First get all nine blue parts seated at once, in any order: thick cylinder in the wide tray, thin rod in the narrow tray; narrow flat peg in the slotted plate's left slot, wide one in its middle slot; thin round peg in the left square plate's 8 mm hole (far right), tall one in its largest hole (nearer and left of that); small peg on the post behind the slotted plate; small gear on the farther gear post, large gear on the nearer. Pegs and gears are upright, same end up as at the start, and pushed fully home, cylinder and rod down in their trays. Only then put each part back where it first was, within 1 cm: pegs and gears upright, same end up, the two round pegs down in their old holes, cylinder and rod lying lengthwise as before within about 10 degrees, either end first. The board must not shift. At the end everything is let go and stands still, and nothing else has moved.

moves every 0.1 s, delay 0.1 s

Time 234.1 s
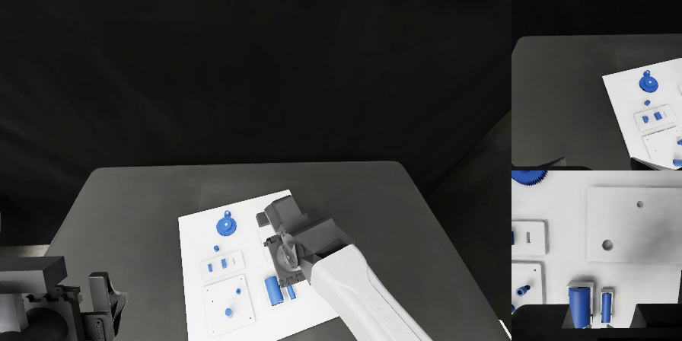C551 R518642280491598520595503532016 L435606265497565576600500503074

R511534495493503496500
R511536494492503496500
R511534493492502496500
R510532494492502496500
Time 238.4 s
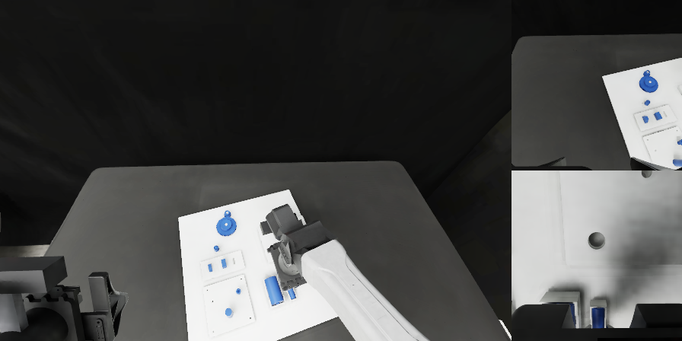C551 R522656278497600509596500529016 L435606265497565576600501503074

R499503498
R499502498
R499502498
R500502498
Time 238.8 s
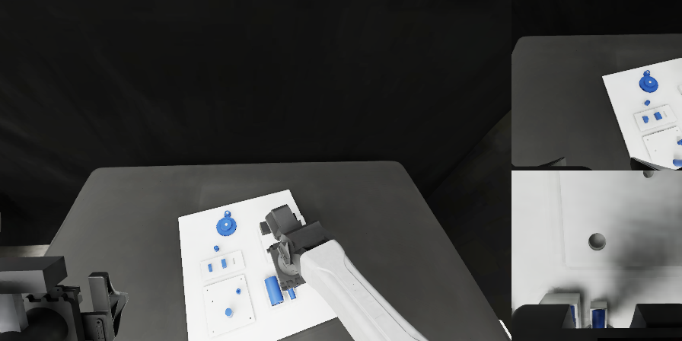C551 R522656278497600509596500530016 L435606265497565576600501503074

hold
hold
R501501498
R501501498
R501501498
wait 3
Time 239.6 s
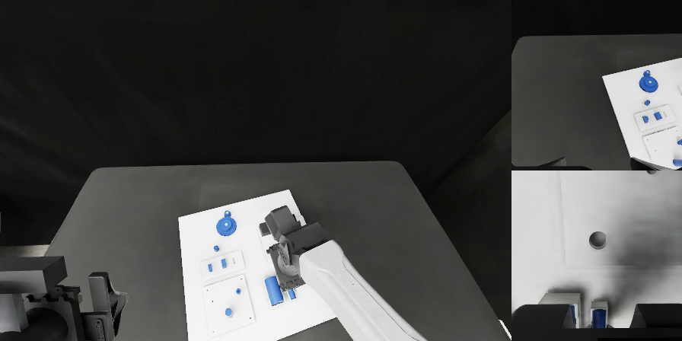C551 R522657278498600508595500530016 L435606265497565576600501503074

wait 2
R500499500500500500484
R500499500500500500484
R500499501500500500490
R500499501500500500490
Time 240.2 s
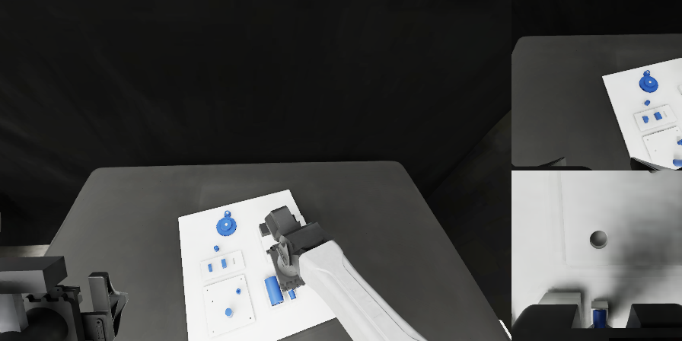C551 R522657278497600508595500530010 L435606265497565576600501503074

R500499501500500500490
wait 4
R499492502502500501490
R499484504504500502490
R498474506507500503490
R497464507510500505490
R503453510509500505490
R510445510508500504490
R518448514507499503490
R527455518506500503490
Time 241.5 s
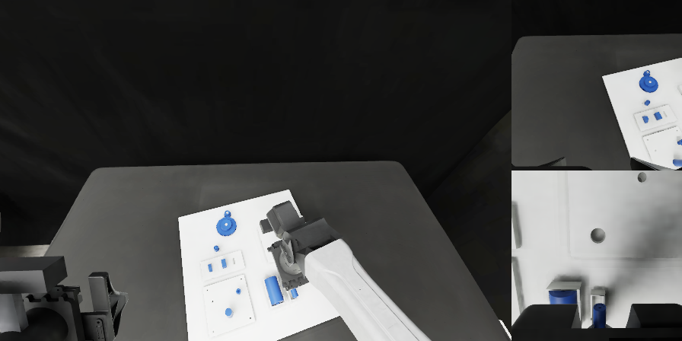C551 R524648278497599510595500531010 L435606265497565576600501503074

R533467518504499502490
R534477517504499502490
R531492515503498502490
R528504511501497501490
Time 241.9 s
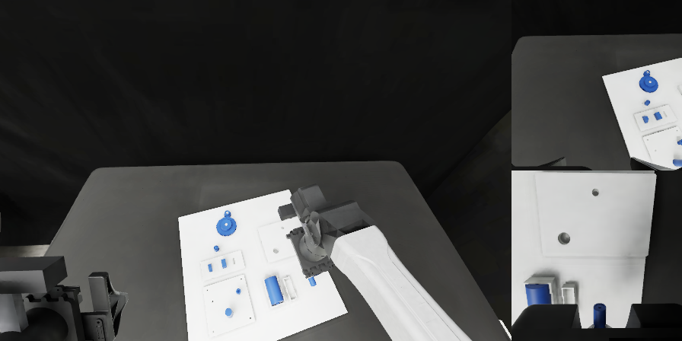C551 R535643283498599511595499530010 L435606265497565576600501503074

R522512508
R515519506
R511524500497498501490
R509523498496499501490
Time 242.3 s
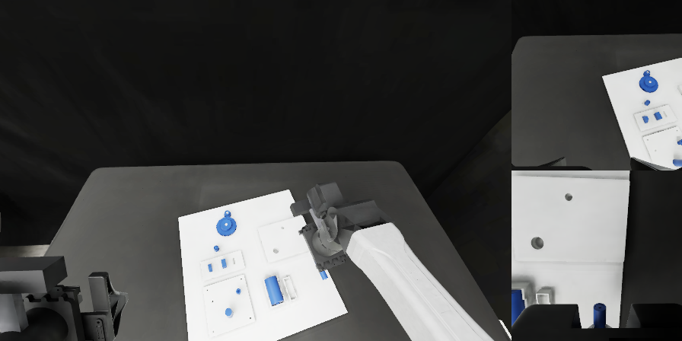C551 R541646286498599513595498532010 L435606265497565576600501503074

R506517498497500501490
R505514498
R504513498
R504514498
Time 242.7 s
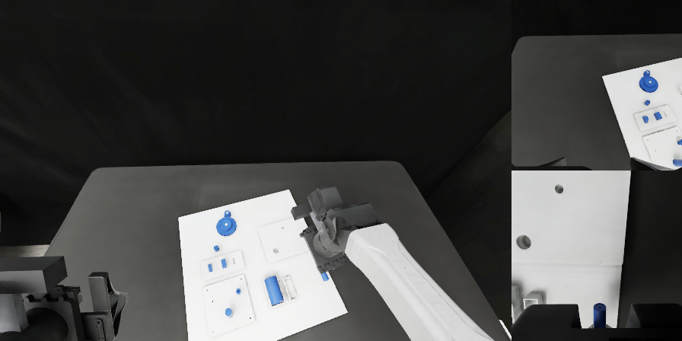C551 R543650287498599512594497533010 L435606265497565576600501503074

R504514497
R504514497
R504515497
R504513497498500502490
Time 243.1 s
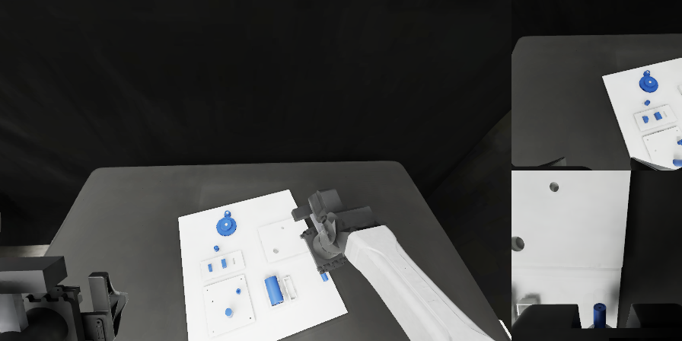C551 R543652287498599512594497533010 L435606265497565576600501503074

R503510497498500502490
R502507497498501502490
R501506497
R501506497
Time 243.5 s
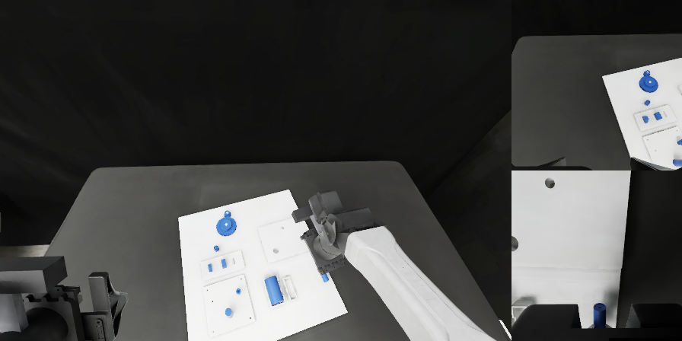C551 R544653287499599512594497534010 L435606265497565576600501503074

R501506497
R501505498
R500503499
hold
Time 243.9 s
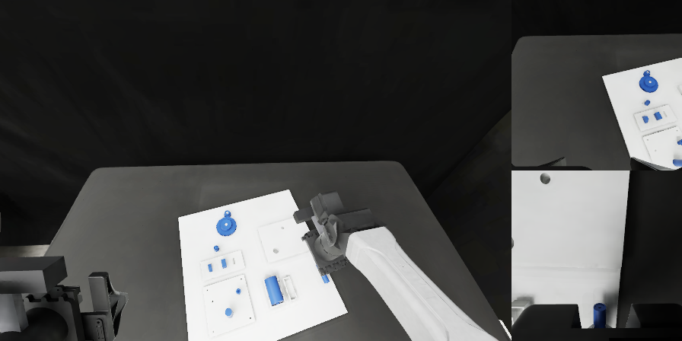C551 R544655286497599511594499533010 L435606265497565576600501503074

hold
hold
hold
hold
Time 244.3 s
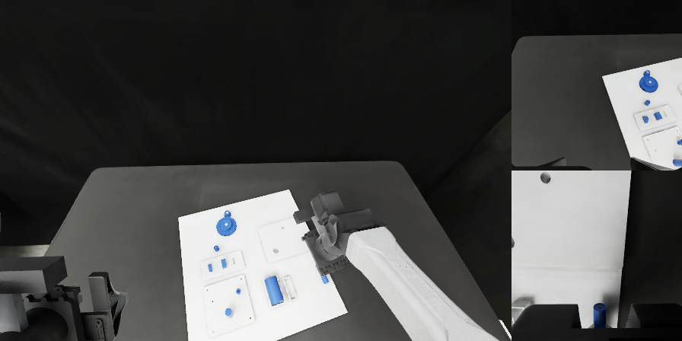C551 R544655286497599511594500533010 L435606265497565576600501503074

R500502499
R500504499499500499490
R500505498498500499505
R500504499
R500502499499500500508
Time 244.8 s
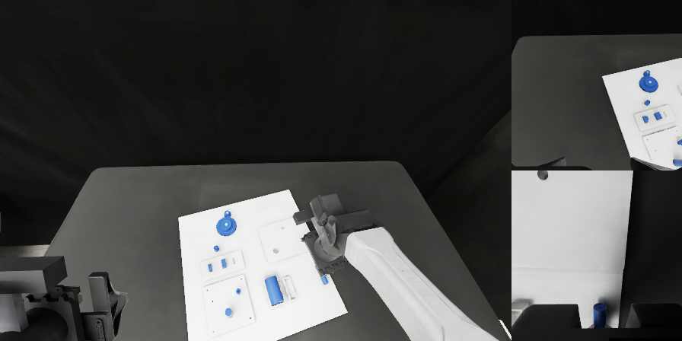C551 R544657286497600509594500533010 L435606265497565576600501503074

hold
hold
R500500500
R500499500499500500518
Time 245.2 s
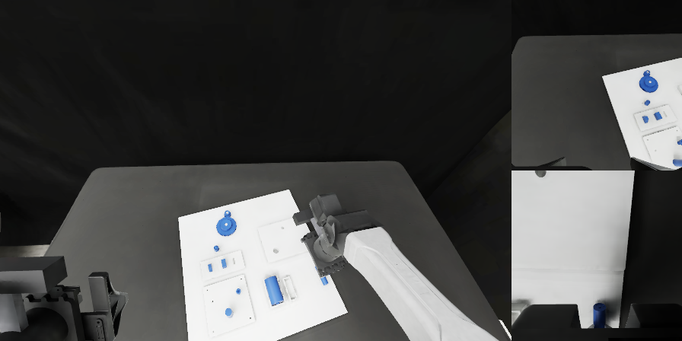C551 R544657286497600509594500533011 L435606265497565576600501503074

R500500500499500500518
R500499500500500500510
R500498502
R500497501
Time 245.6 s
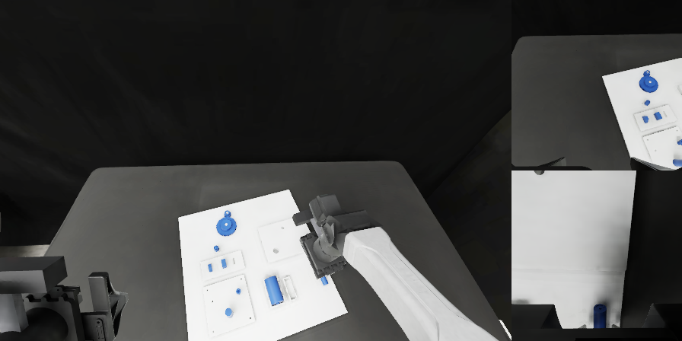C551 R544658286497600508594500533028 L435606265497565576600501503074

R500497501
R500497501
R500497502
R500497502
R500497502
R500497502
R500497502
R500498502
R500497502
R500498501
R500497502
R500498501
R500498501
R500498501
R500498500
R500498501
R500498501
R500498501
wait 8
R500492502502500500500
R500485503504500500500
R499476505507500501500
R499470505508500501500
R491468501506500501500
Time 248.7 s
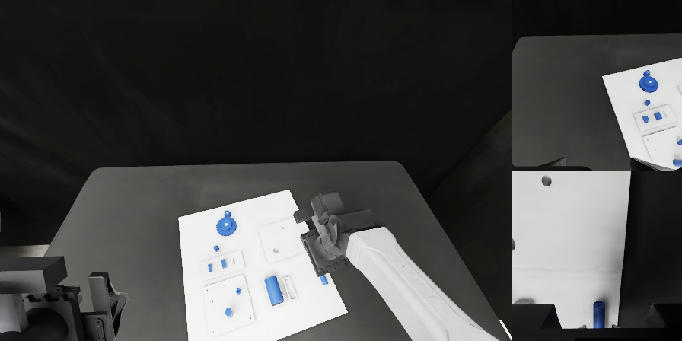C551 R544652287496599514594499533028 L435606265497565576600501503074

R482469496
R470477491
R459484489500501501500
R465491490
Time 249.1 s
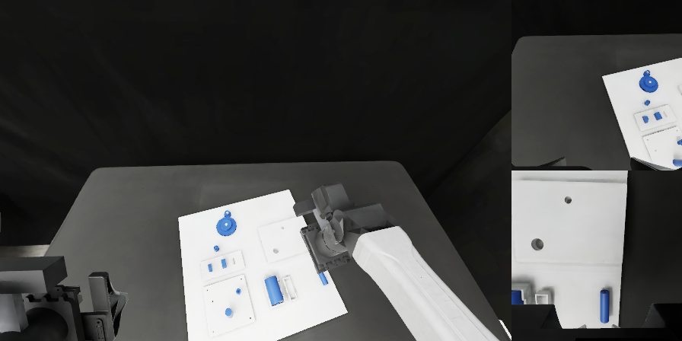C551 R538643286495599516594500533028 L435606265497565576600501503074

R466496489499502500506
R464500488498503500506
R463502487498504500500
R461508487498503500500
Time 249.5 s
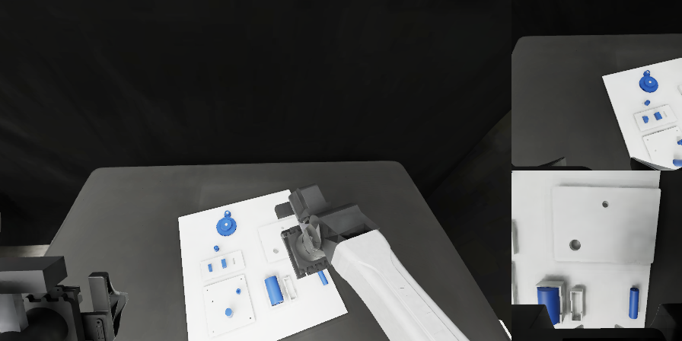C551 R526640283493598517595501532035 L435606265497565576600501503074

R467514487497503499500
R474516489496503498500
R479518491496503498500
R486518494496502497500
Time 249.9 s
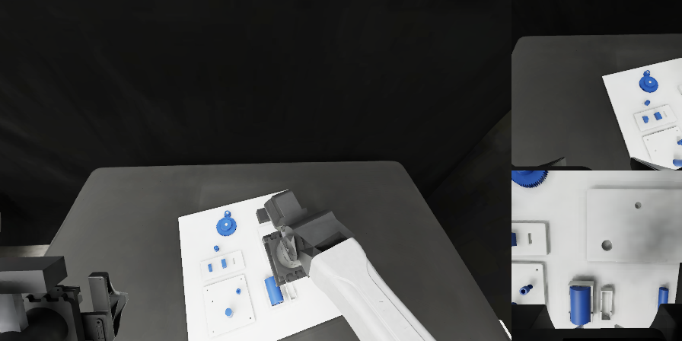C551 R517640279491598517595503530035 L435606265497565576600501503074

R489523494496501497500
R491525495496501497500
R491527495496501496500
R491529493495500496500
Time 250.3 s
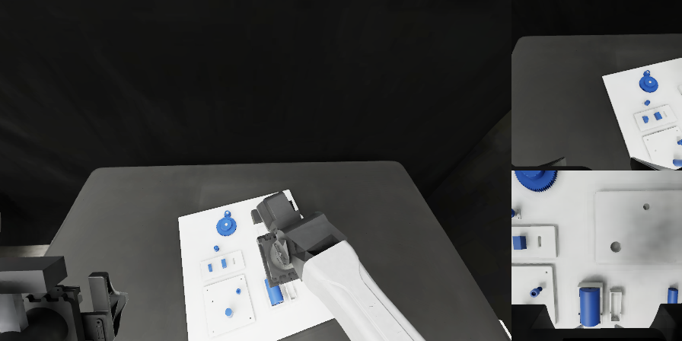C551 R514640279491598518596504529035 L435606265497565576600501503074

R492531493495500496500
R492531492494500496500
R494532490494500495500
R496531490493500495500
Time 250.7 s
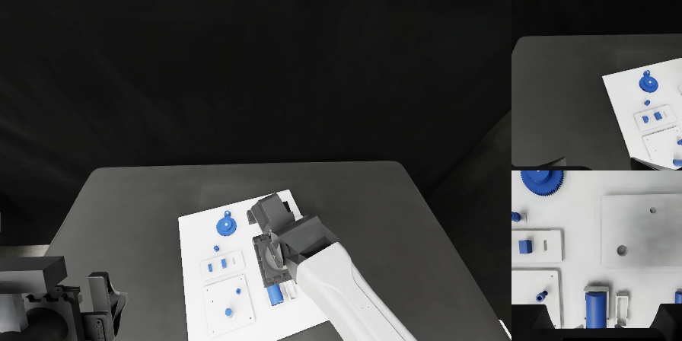C551 R511641279490598519596504529035 L435606265497565576600501503074

R498530491494499495500
R500529491494500495500
R501528491494499495500
R501528490493499495500
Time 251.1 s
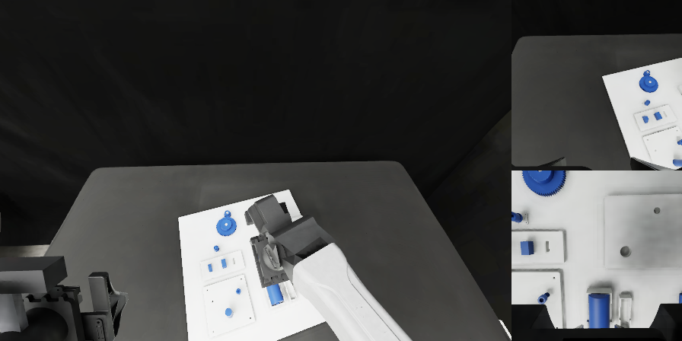C551 R511641279490598519596504528035 L435606265497565576600501503074

R501528490493499495500
R501524491494499496500
R501515494497500497500
R500504499
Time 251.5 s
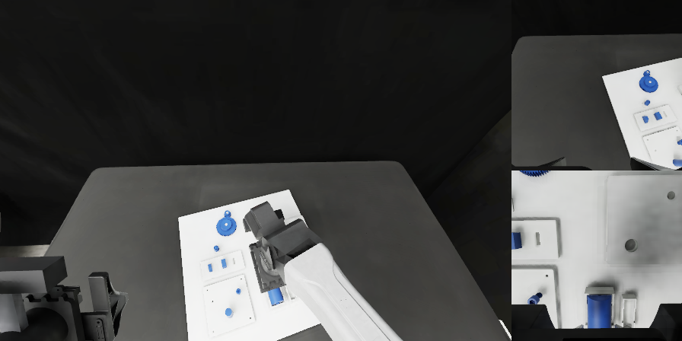C551 R511649277494599513596502529035 L435606265497565576600501503074

hold
R499498501
R499498501
R499498501
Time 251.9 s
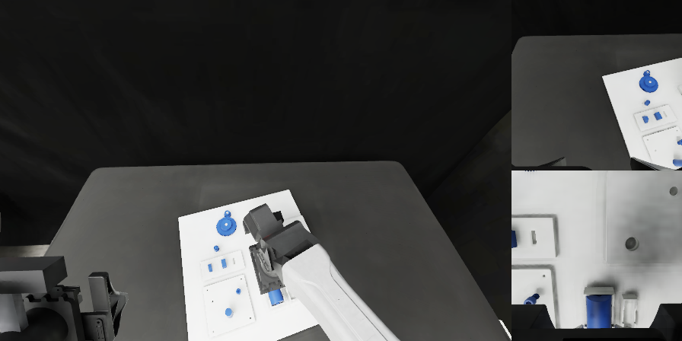C551 R511649277495599513596501529035 L435606265497565576600501503074

R499498501
R499498501
R499498501
R499498501
R499498501
R500498501
R500498501
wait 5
R501504501499501500500
R502507501498502500500
R502509501498503499500
R502511500497502499500
R502514499496502498500
R502516499496501498500
R501513500497501499500
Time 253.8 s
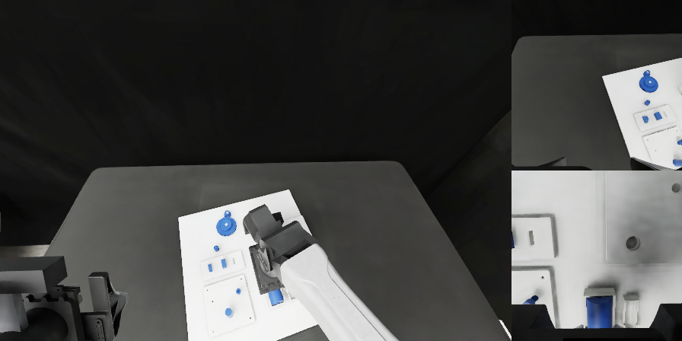C551 R511651276496599511596501527035 L435606265497565576600501503074

R502512500497501499500
R502511499497501499500
R502511499497501499500
R501510499497501499500
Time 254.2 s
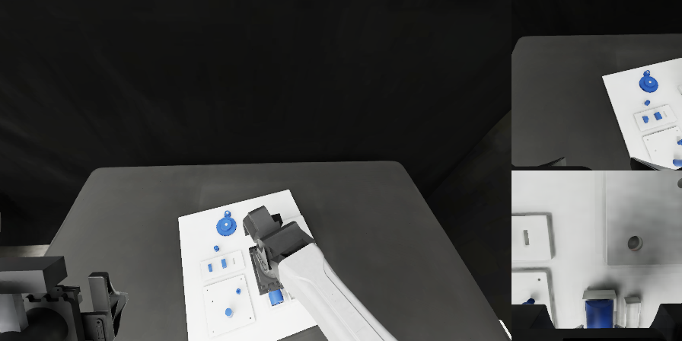C551 R511652276497599511596500527035 L435606265497565576600501503074

R501509499
R501508500
R501507500
R501507500
